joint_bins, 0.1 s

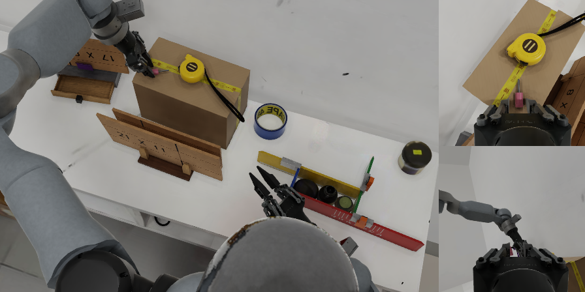R joints -68 59 -17 101 43 24 -27, 362 95 279, 44 83 33, 89 -37 -26, 23. L joints 150 30 -88 -58 -45 18 63, 579 439 193, 18 -30 -94, -87 -49 -1, 31. Camera -80 18 1300, 42 15 -90, 34 -94 0

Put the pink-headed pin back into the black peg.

128 128 128 128 128 128 128 60 128 128 128 128 128 128 127 46
